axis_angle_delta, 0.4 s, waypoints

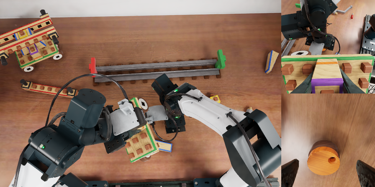R 251 -83 44, 2 1 -100, 99 12 2, 87. L 170 47 288, 24 -69 -68, -94 -34 1, 31. Camera 31 29 898, 35 0 -94, -3 -100 -1

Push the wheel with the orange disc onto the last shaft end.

right position: -0.4 -0.3 -1.7; rotation: -0.46 0.86 0.20 0.9; gripper: 8.8
left position: 0.0 0.0 0.0; rotation: -0.03 -0.18 0.98 0.1; gripper: 0.0
